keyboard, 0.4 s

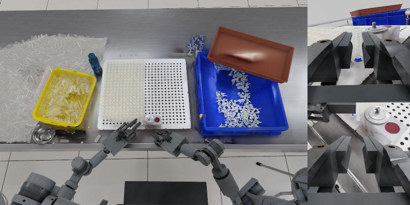R -11 1171 361, -55 67 50, 67 0 74, 17. L -116 1194 432, 70 3 71, 70 12 -70, 13. Camera 1271, -2 91 42, 100 2 0

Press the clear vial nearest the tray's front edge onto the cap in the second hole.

L> d1 f5 s1 x13
